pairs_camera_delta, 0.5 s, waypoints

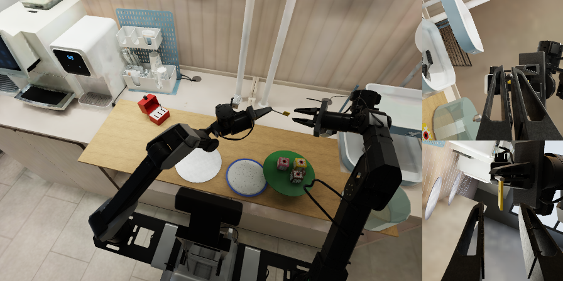R 291 -86 747, -82 -21 53, -37 90 -21, 26. L 205 -110 783, 92 -38 7, -2 -23 -97, 3. Camera 904, 0 -58 -82

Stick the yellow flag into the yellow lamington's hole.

R: position x=+0 y=+0 z=+0 rotation rx=-0.4 ry=-0.4 rz=+0.2 grip=+1 | L: position x=+4 y=+0 z=-1 rotation rx=-0.3 ry=+0.1 rz=+0.4 grip=-3
